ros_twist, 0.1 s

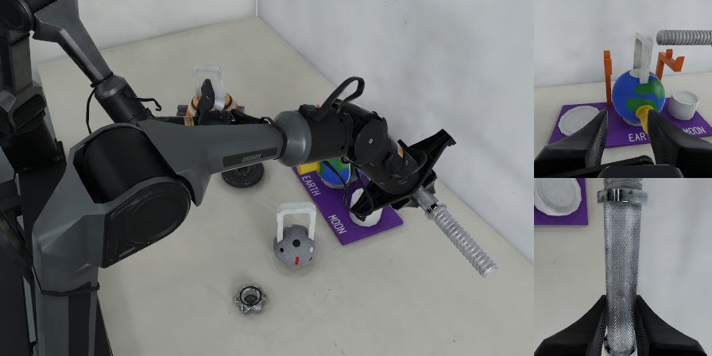R 526 -253 183, 65 -3 -76, 76 -6 65, 24. L 407 31 139, 95 -21 -21, -21 -98 1, 39. Camera 126 -558 669, 31 64 -71, 89 -45 -1

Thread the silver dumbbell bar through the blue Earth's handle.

right_twist: {linear: {x: 0.000, y: 0.003, z: -0.028}, angular: {x: 0.00, y: 0.00, z: 0.00}}
right_gripper: {position: 0.000}
left_twist: {linear: {x: 0.000, y: 0.000, z: 0.000}, angular: {x: 0.00, y: 0.00, z: 0.00}}
left_gripper: {position: 0.040}
